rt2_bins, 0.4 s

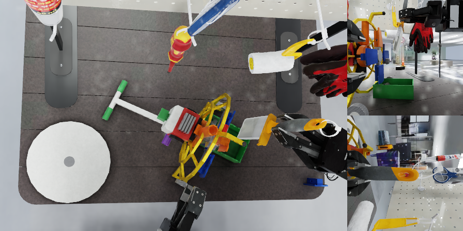R 500 -107 263, 45 89 4, 89 -45 -1, 20. L 374 26 122, 90 -44 -1, -1 0 -100, 54. Camera 446 212 856, 12 -19 -98, -1 -98 19

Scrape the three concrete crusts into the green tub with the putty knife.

0 128 128 128 128 128 128 255 140 122 127 128 128 128 125
